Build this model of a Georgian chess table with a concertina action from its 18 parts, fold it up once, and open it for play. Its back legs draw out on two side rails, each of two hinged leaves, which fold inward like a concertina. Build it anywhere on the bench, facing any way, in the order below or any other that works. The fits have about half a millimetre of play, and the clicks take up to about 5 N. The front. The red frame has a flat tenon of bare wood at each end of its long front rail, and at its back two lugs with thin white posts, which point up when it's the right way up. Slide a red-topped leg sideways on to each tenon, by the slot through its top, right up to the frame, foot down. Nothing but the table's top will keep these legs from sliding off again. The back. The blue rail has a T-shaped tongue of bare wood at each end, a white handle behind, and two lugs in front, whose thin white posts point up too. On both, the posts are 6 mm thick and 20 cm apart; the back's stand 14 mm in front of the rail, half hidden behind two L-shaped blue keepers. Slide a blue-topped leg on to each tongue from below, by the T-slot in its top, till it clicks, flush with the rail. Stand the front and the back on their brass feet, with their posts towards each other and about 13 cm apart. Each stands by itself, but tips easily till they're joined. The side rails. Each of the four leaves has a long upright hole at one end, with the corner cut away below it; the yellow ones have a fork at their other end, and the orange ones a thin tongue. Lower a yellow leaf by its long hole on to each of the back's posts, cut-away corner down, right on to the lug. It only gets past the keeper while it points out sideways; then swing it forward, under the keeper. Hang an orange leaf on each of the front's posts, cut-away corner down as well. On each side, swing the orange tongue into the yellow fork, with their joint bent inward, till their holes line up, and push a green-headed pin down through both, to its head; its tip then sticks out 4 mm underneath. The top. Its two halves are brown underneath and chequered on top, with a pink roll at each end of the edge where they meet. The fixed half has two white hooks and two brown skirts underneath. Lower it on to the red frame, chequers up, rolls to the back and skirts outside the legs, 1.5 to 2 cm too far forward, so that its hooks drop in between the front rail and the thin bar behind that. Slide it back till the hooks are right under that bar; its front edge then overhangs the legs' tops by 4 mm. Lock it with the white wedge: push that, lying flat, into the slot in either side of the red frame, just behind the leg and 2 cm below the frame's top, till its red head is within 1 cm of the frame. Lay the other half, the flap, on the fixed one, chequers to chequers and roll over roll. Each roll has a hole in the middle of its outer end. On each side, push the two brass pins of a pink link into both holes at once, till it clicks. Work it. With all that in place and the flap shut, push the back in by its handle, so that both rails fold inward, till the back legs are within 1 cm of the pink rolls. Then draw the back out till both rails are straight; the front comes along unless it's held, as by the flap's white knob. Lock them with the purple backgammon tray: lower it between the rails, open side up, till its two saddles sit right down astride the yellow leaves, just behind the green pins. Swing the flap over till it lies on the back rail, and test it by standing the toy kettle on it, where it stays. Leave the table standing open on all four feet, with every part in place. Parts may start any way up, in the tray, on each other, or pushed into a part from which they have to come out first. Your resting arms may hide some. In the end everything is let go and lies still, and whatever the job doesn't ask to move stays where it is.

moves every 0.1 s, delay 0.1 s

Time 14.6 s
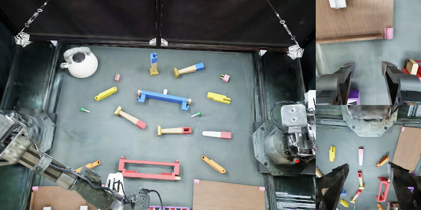C569 R597663296485599503498503400064 L468727252499600501505499600045

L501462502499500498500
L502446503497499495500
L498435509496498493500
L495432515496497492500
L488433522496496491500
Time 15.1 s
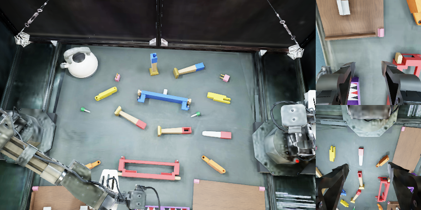C569 R597663296485599503498503400064 L466710254501600499504501600045

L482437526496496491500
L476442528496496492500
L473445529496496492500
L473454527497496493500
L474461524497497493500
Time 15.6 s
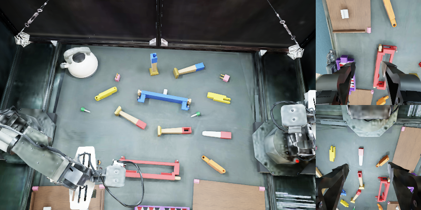C569 R597663296485599503498503400064 L458684264514599493500507600045

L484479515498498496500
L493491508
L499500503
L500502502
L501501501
